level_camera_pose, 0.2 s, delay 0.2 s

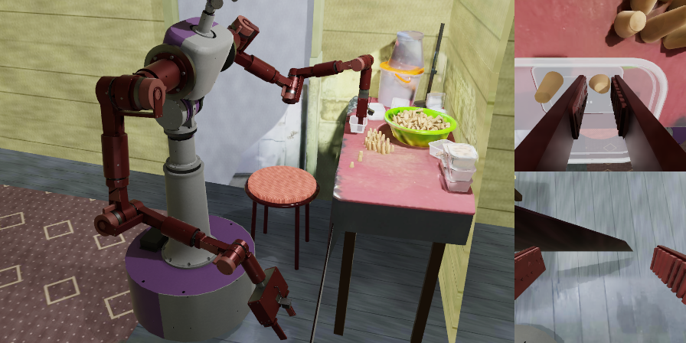R 91 1079 1002, 48 86 -18, -34 -1 -94, 92. L 459 782 1864, 0 100 0, -24 0 -97, 21. Base. Head 47 47. Camera 804, 0 48 88, 100 0 0
R523770500548586482466499406092 L615695716500600500476500403021 B500500500 E500500

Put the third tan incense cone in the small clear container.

L614683715500600500476500403021 E499499
